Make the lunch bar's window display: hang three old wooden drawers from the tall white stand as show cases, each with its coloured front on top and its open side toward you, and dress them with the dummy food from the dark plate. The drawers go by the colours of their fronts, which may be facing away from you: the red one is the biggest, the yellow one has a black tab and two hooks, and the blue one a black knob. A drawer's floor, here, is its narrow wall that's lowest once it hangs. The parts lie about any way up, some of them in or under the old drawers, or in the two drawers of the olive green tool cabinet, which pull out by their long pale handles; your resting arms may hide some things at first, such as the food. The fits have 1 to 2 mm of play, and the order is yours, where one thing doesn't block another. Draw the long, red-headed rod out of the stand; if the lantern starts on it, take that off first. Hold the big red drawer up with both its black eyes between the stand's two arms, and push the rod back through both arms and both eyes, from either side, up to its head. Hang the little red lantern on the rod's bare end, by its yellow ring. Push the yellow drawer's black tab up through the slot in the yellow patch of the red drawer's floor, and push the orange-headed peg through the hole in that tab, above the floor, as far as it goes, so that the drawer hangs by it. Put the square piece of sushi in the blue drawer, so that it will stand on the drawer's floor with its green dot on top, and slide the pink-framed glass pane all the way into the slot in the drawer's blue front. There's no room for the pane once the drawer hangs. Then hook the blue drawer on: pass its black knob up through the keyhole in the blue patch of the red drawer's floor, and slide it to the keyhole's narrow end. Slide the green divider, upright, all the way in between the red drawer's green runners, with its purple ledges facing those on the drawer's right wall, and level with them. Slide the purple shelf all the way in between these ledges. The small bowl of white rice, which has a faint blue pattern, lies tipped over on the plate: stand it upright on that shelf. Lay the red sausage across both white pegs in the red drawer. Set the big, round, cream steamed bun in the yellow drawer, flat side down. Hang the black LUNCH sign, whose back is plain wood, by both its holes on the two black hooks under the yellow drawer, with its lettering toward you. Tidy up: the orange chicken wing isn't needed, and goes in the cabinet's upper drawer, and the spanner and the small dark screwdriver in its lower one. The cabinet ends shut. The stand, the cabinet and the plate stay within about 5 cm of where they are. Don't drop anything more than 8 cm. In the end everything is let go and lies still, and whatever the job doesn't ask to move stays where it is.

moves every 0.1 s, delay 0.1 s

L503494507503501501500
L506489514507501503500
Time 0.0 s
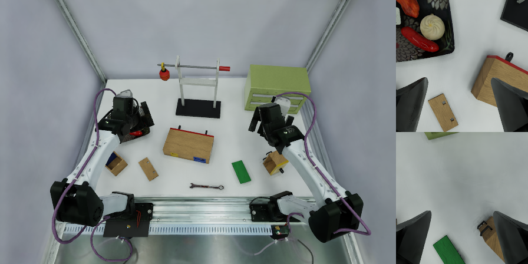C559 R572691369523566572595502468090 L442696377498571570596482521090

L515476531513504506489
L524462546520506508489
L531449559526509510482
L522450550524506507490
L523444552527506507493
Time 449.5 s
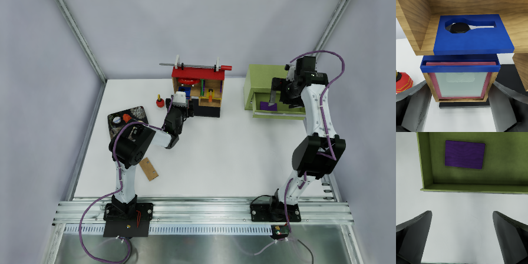C559 R588685396493587549599510496088 L485709418509503599599504490074

L501484500504500497490
L501485500504500497490
L501486501505500497490
L501487501505500497490
L501487501504500497490
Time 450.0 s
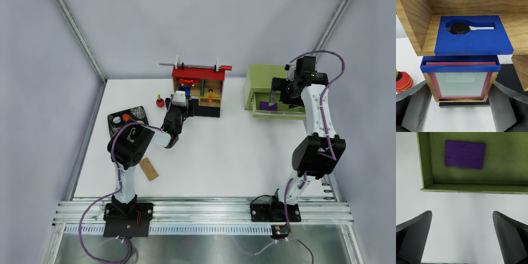C559 R588685396493587549599510496088 L485709418509504599599503490074

L501488501504500498490
L501488501504500498490
L501489501504500498490
L501489501504500498490
L501489501504500498490
L500489501504500498490
L501490501503500498490
L501492500503501499490
L501508500497501502490
L502508500
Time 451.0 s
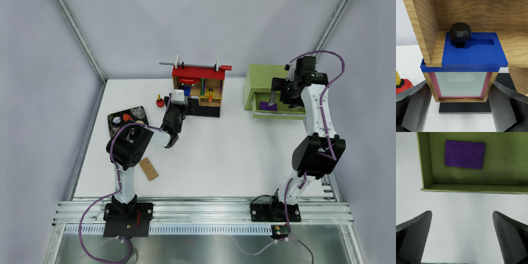C559 R588685396493587549599510496088 L484704418509498600600501491074

L501508500
L501508500
L501508500
L501507500
L501507500
L501507500
L501507500
L501507500
L501506499
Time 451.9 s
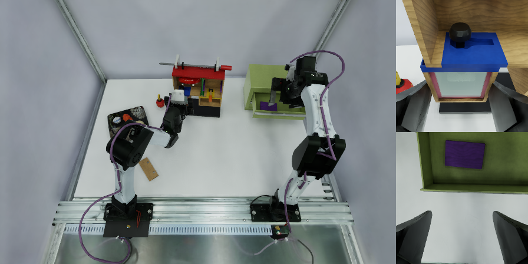C559 R588685396493587549599510496088 L484704418509499600600501491074

L501505500
L501505500
L500504500
L500504500
L500504500
L500504500
L500504500
L500504500
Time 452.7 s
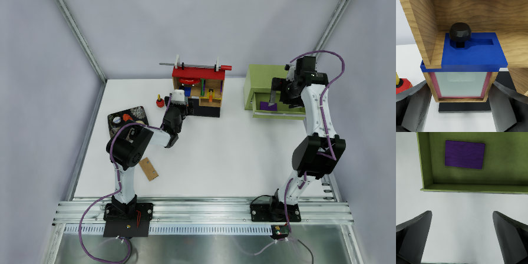C559 R588685396493587549599510496088 L485704418510499599599501490074

L501503499
L503503498
L504502498500499500490
L504501499
L506501499501498500490
L509501499
L512501498
L514502498
L516502498
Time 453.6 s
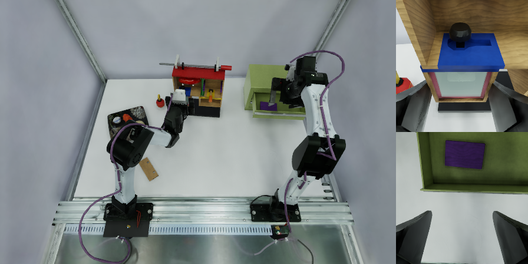C559 R588685396493587549599510496088 L486704418508500600600502492074

L517502499
L514502499
L516502499
L518502498
L519502498
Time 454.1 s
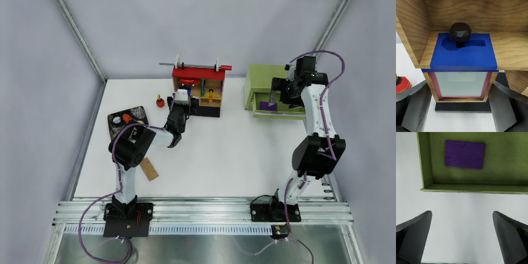C559 R588685396493587549599510496088 L487704418506500600600502494074

L520502497502503500490
L520502497502504500490
L519502497502505500490
L519502497502505500490
L519502497502505500490
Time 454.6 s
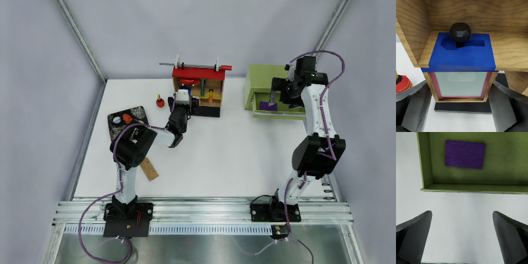C559 R588685396493587549599510496088 L487704418503500600600501497074

L519502497502505500490
L518502497501506500490
L514501498501506501490
L506501499500503501490
L497502501
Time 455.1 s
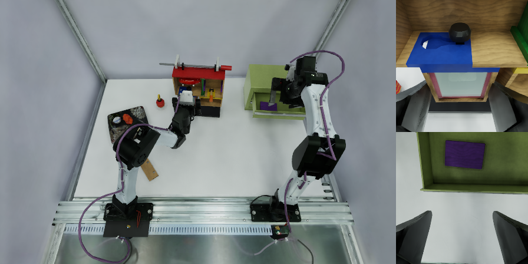C559 R588685396493587549599510496088 L493704417508498600600501492074

L497502501
L497502501
L497502501
L498502501
L497502500
L497502500
L498502500
L498502500
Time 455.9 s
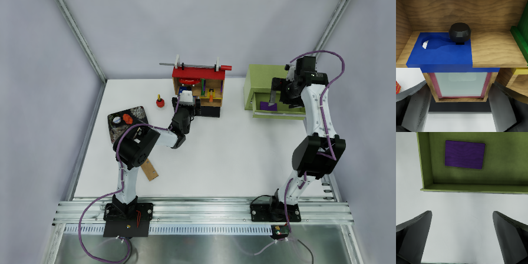C559 R588685396493587549599510496088 L493704417508498600600501492074

L498502500
R501504506500502498500 L497502501
R501508511501504496500 L497504502500500500490
R500519521500506494500 L497505502
R499529531500507493500 L499506501
R497532529498506494500 L500506500
R497537530498506495500 L500506500499501500514
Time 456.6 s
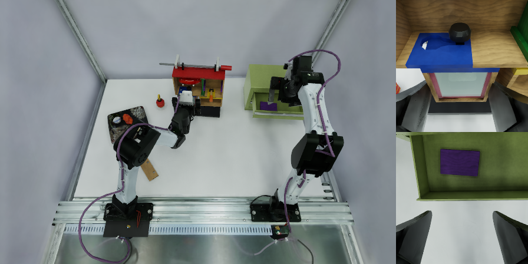C559 R589689400499587549600505492088 L493704418509497600600501491074

R498536530499507494500 L499506500499500500509
R498526524500506495500 L499506500499500500508
R497528522500504496500 L496512499496498501500
R498527521500503498500 L495517499494498502500
R500527520501503499500 L494517500494497502500
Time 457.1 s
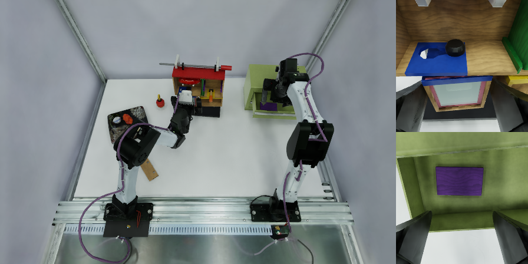C559 R587700409506588547599500488088 L494701418511493599599499489082

R501529518 L495517499494498502500
R500526513 L496517499494498502500
R500522508498502499500 L496517499494498502500
R500516505 L496515498495498502500
R499513503 L495511498496498502500
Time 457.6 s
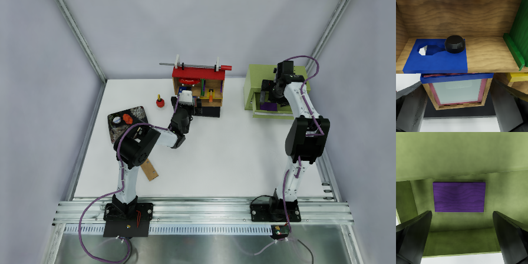C559 R588706413507588547599499487088 L494703418511495599599500489082

R499509503 L495508496498498501506
R498507503 L495505494499498501506
R498507503 L495503488500498500505
R498506503 L493502483
R498506502 L493499478
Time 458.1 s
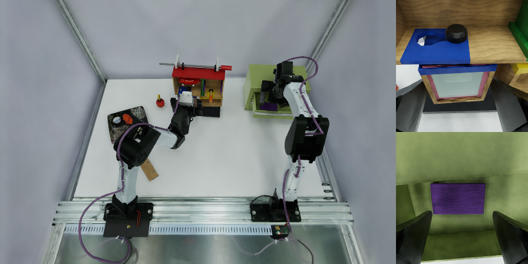C559 R588708413508588546599499486088 L493707417511499599599501489087

R498504502 L494490477503498498500
R499502501 L495480481505498497500
L495472485507497495500
L495471487507497495500
L495474487507497495500
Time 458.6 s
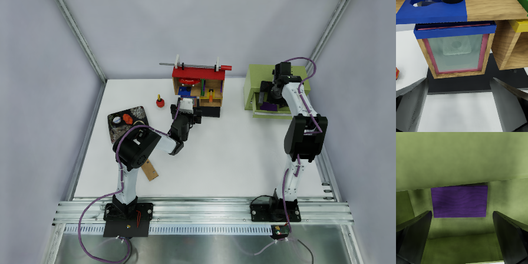C559 R588709414508588546599498485088 L493712410512504599599504488087

L495478486506497496500
L495478487506498496500
L494478487506498496500
L494477490506498496500
L495477493506497496500
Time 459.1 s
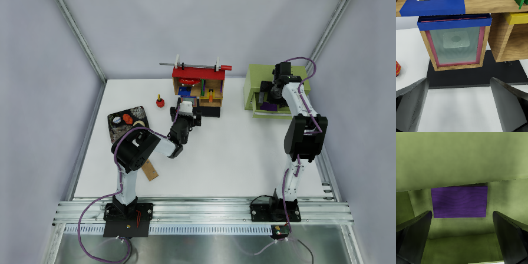C559 R588709414508588546599498485088 L492712407512504599599504488087

L496477495506497496500
L496478495506497496500
L496478496506498496500
L496478496506498496500
L496480497505498496500
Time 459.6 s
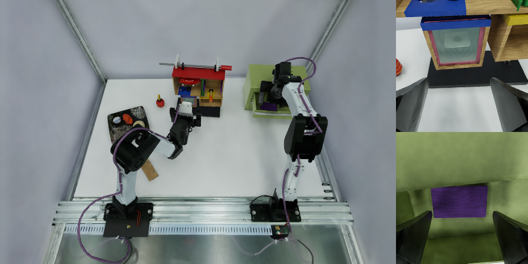C559 R588709414508588546599498485088 L492710406511502599599503489087

L498486498504498498500
L499494499
L499502499
L499505500
L499505500
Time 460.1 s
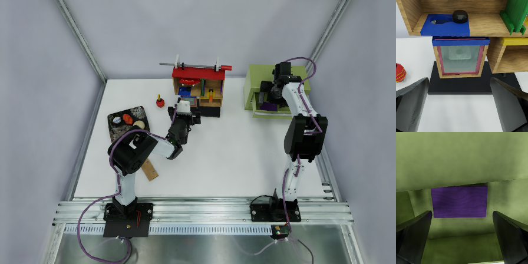C559 R588709414508588546599498485088 L491705405509497600600499491087

L500504500
L500504500
L500504500
L500504500
L500504500
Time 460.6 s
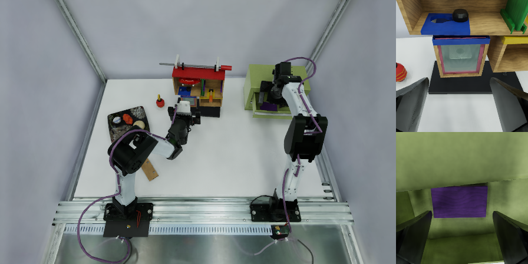C559 R588709414508588546599498485088 L491705405509497600600500491087

L500504500
L500504500
R498501500500499501496 L500504500
R496501501 L500504500
R495503502 L500503500
R495505503 L500503500
R495507503501498501506 L500503500
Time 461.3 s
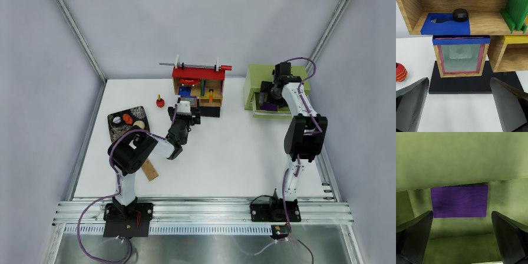C559 R588709414508589546599498485085 L491705405509497600600501491087

R495508503501498501506 L500503500
R495508503501498501505 L500502501
R495506504
R495505504
R495505503
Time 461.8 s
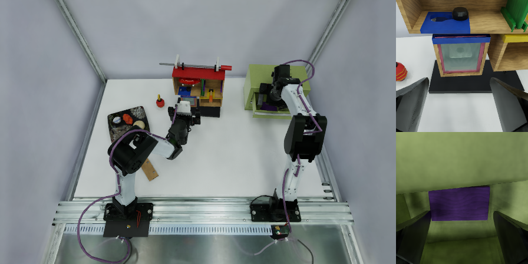C559 R588713413508589545599498485090 L491705405509497600600501491087

R495503503
R495501503
R495501502
R495501501
R495501501
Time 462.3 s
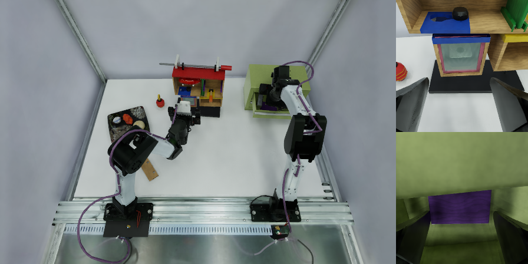C559 R588714414508588546599499485090 L491705405509497600600501491087

R495501500
R496501500
R496501500
R496501499
R497501499
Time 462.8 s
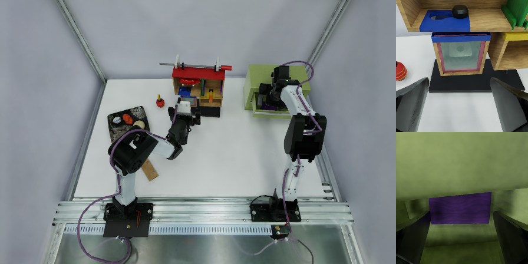C559 R588714415508588547599499485090 L491706405509498600600501491087

R497501498
R498501498
R499501498
R499501498
R499501498
R499501498
R499501498
R499501498
R499501498
R499501498
R499501498499500500460
R499501498499500500460
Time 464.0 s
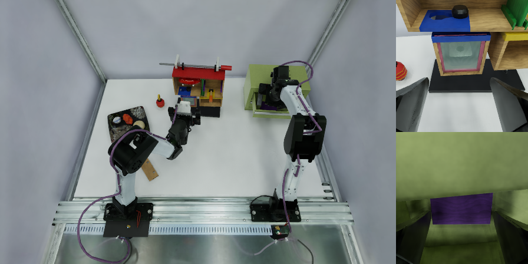C559 R587713415508588547599499486085 L491706405509498600600501491087

R499501498499500500460
R500501498499501500460
R500501498499501500460
R500498497
R500496496497501500490
R500487493497501500490
R500477491497501500490
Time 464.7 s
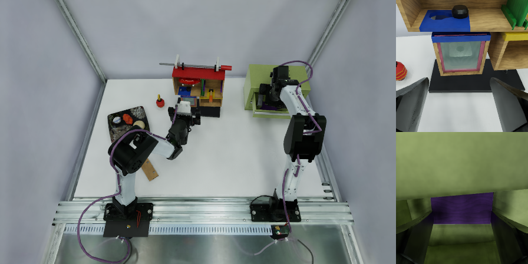C559 R587713414507588546599499487081 L491706405509498600600501491087

R501466491
R504454493
R507443498505502499490
R508437499508502498490
R508441502509503498490
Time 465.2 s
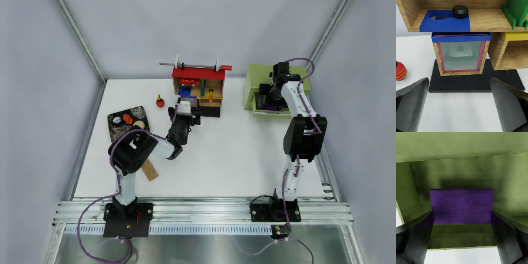C559 R585707408505592538599499489081 L491706405509498600600501491087

R509448503510503498490
R509459506510503498490
R509468507510503498490
R509472509510503498490
R510472511510503498490
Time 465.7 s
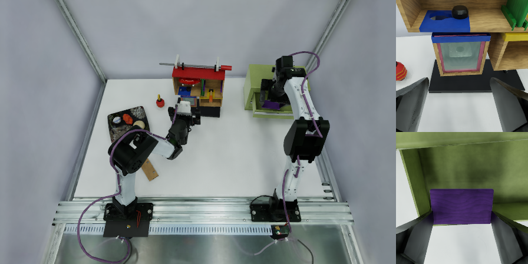C559 R584700406505592538599500489081 L491706405509498600600501491087

R510472511510503497490
R510472512511503497490
R509474512510503498490
R508480509508502498490
R506488508506502498490
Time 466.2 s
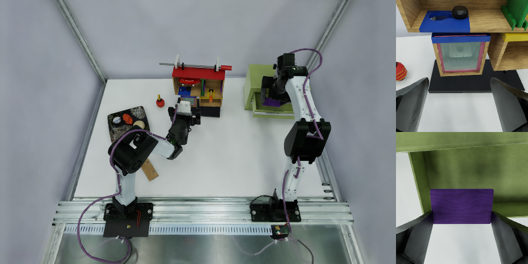C559 R584694407505590543599500489081 L491706405509498600600501491087

R506498506503502498490
R505504503
R503506501
R501506500
R500507499
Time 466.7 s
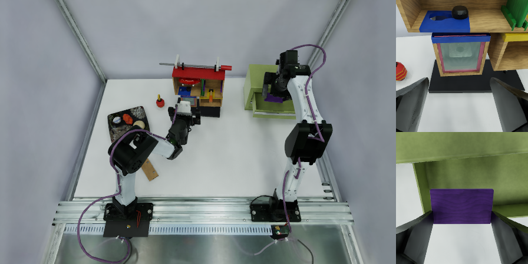C559 R586691409507588548599499487081 L491706405509498600600501491087

R499507498
R499507498
R499507498
R499506498
R499504499
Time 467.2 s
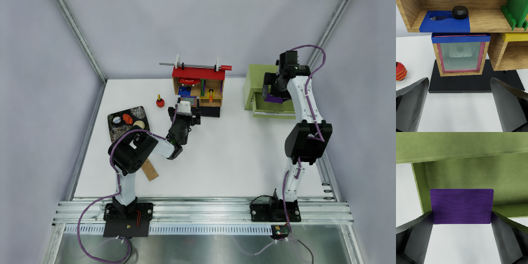C559 R586692409507588547599499487081 L491706405509498600600501491087

R499503500
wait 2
L500500497500501504500
L500499495500501508500
L501496489501502516494
L503494483501502523494
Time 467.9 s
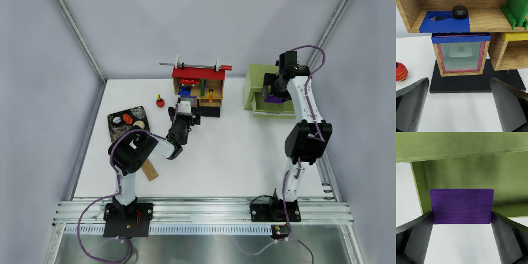C559 R586692409507588547599499487081 L491706405509498600600504491087

L505490476502504528490
L504486472502504530494
L501484470503504531490
L499486471503503532494
L498490471502503533490
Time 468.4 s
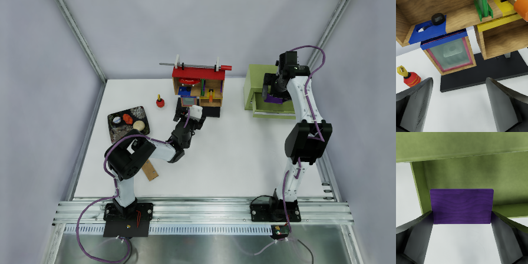C559 R586692409507588547599499487081 L495703398516499599593533485074

L498493471501502534494
L497493471501502534490
L497492471502502534494
L496493471502503534490
L496493472502503534494
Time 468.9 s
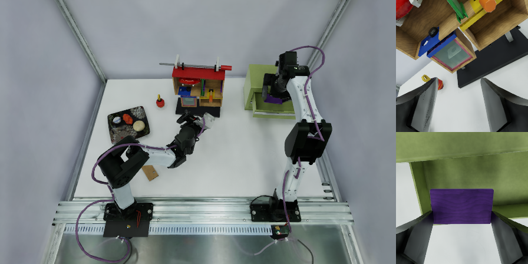C559 R586693409507588546599499487081 L499699389521503598575564482060

L496494472502503534490
L496493472502502534494
R492498496500500503490 L496494472501502534490
R484497493500500505490 L495494472501502534494
R471496486499500508490 L494494475501502531491
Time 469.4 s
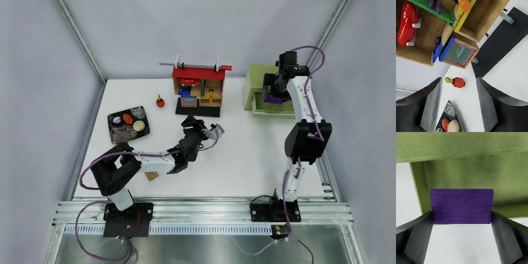C559 R586693409507588546599499486081 L501696380524509597546587481047

R460495480499499509490 L494493478502502527495
R450493474498498511490 L494493481502502525500
R447486471500497511490 L495493482502501523500
R449482471501498512490 L496492482502501522500
R452483471500499512490 L496490482502501521500
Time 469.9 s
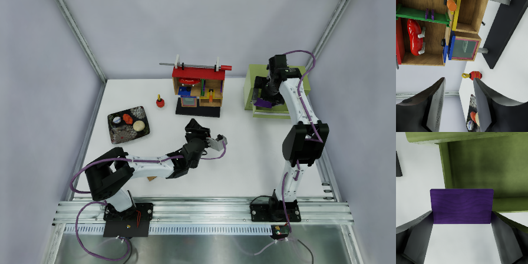C559 R572694404498590543599508487081 L502695373525515596516597481040

R463487476500499509490 L496489487502501516500
R463490477499499509490 L496485488503501514500
R461492474498499509490 L497484487503501514500
R456490472498499511490 L499483485503501516500
R463489475499498509490 L499484487503501513500
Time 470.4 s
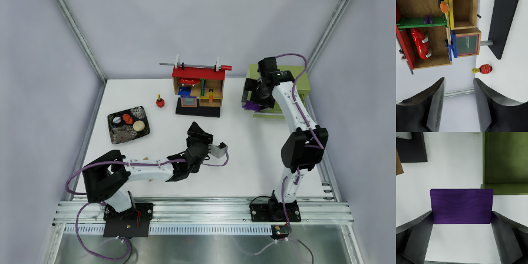C559 R559691398489590542598517488081 L502694369524519595495598481040

R462487475500498510490 L498485487503501514500
R462488475500499510490 L496486487503500515500
R457489473499499511490 L497485485503501517500
R463489478500498509490 L497485487502501513500
R462488479501498510490 L496484487502501514500
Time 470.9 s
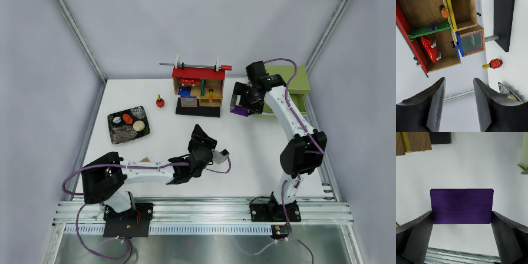C559 R544689390480590540596526490081 L504692364524522595477596483040

R462488479501499510490 L496485487503500515500
R457488476501499511490 L497485485503501517500
R463487480502498510490 L496487487503500514500
R462486481502498511490 L495487488502500513500
R462486481502499511490 L495485488503500513500
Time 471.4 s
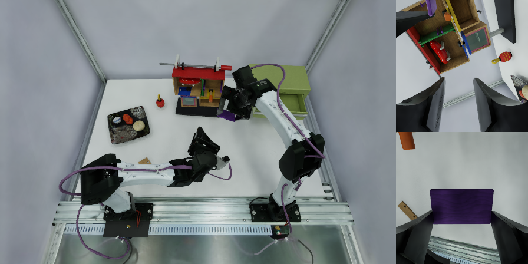C559 R531688383471588538593534491081 L505690360523525594460591486040

R457487478501499511490 L496484486503501514500
R463488479501498510490 L496485488503501511500
R466487481501498510490 L495486491502500508500
R472488484501499509490 L494487494502499505500
R473488484502499509490 L494487495502499504500
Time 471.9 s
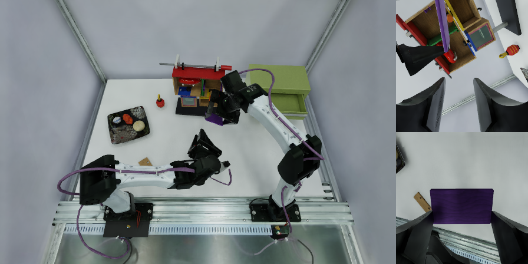C559 R518686378463586536590542492081 L506688357522527594448585488040

R473489483502498508490 L495488494502499503500
R478489485502498507490 L495488495502499502500
R482488488502498507490 L495488495
R488489491502499505490 L495489496
R490490491502498505490 L494489497
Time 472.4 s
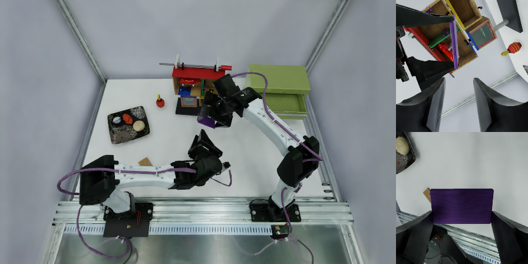C559 R510686374458584535588547492081 L506688356522528594446583488040

R490491490502497504490 L494490497
R490491489502497504490 L494490497
R489491488502497504490 L495490498
R488491488502497504490 L496493499
R491491490502497504490 L498496500
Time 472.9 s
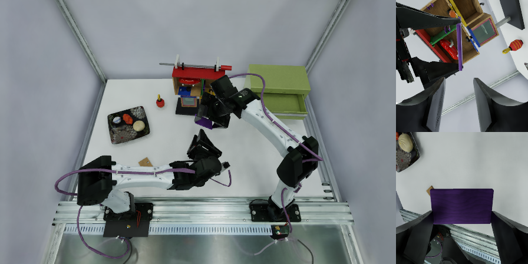C559 R508685372457583535587549493081 L505685355521526594446583489040

R494492491502497503490
R496492493502498503490
R497492494502498503490
R497492494502498503490
R497493493502498503490
R498493494502498503490
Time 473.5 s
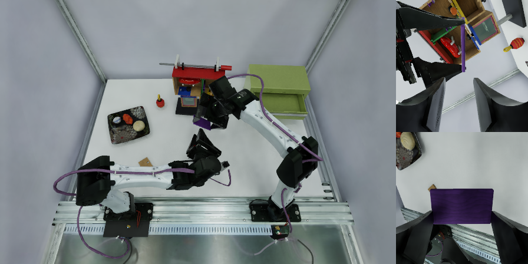C559 R506685371455583535587550493081 L505685355520526594446583489040

R498494495
R499496499
R499500500
R500503500
R500503500
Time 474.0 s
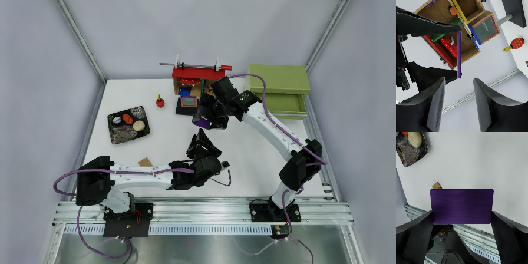C559 R506682370452580536585552496081 L505685355520526594446583489040

R500502500
R500502501
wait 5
L501501503
L502501506
L504502512501501501500
L506503517
L507506522
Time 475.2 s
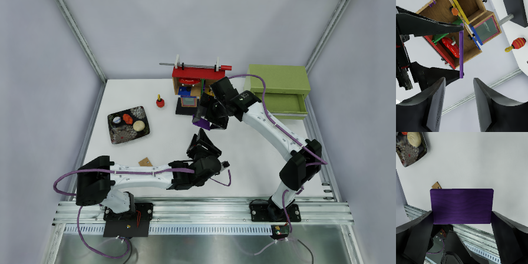C559 R506683370452580535585552496081 L505684355521525594445583490040

L507508524
L507508518
L507506515
L506504513
L505505513
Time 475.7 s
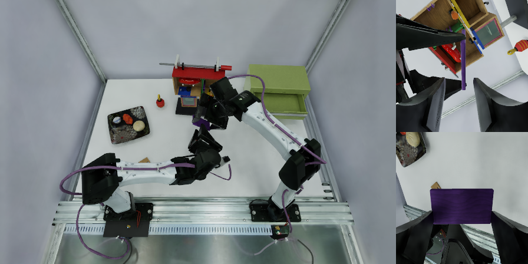C559 R506683370453581535585552496081 L506686361520525595444582490040

L504505514
L504506514
L504506512
L504505511
L503505509499500500500
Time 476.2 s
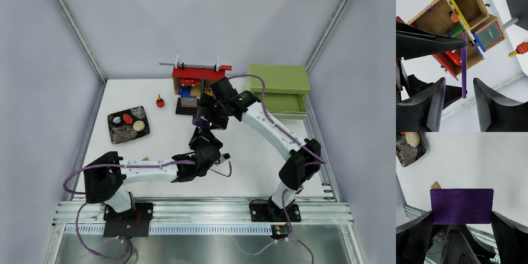C559 R506683370453581535585552495081 L507686365521525595444582490040

L503505508
L502505507
L501506506
L500506505
L500506505499500500460
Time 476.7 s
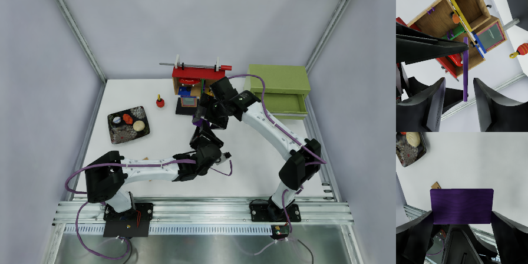C559 R506683370453581535585552496081 L508686365521525595444583490040

L500505505499500500460
L501504503500501500474
R500501498 L502501501
R499501498
R499501497
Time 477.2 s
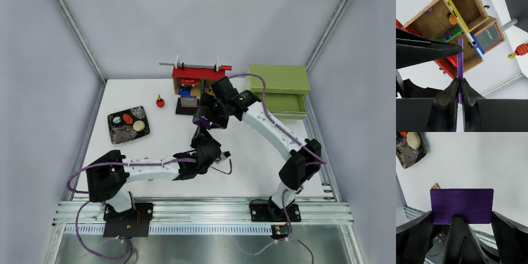C559 R506683371453581536585552495081 L507687367520526595445583489005

R499501497
R499501497
R499501497
R499501496
R499501496
